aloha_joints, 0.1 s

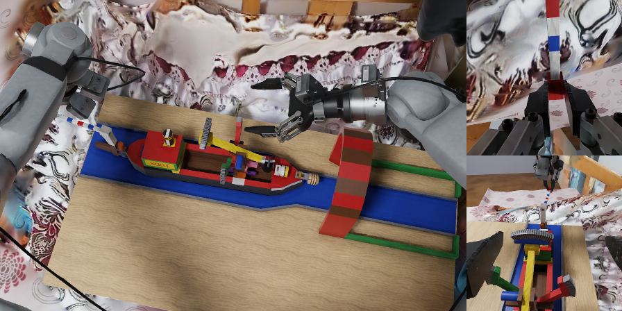R joints 30 53 -81 68 85 7 -51, 600 42 387, 10 94 -32, 99 -11 -1, 91. L joints -40 -55 96 -53 -3 1 72, 649 465 256, 12 40 -91, -96 28 0, 14. Camera 106 59 1290, 40 1 -92, 3 -100 0
[-0.694, -0.957, 1.681, -0.918, -0.052, 0.017, 1.253, 0.14, 0.524, 0.931, -1.409, 1.193, 1.491, 0.126, -0.891, 0.90]

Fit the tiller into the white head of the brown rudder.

[-0.697, -0.971, 1.691, -0.915, -0.038, 0.020, 1.256, 0.00, 0.524, 0.931, -1.409, 1.193, 1.491, 0.126, -0.891, 0.91]
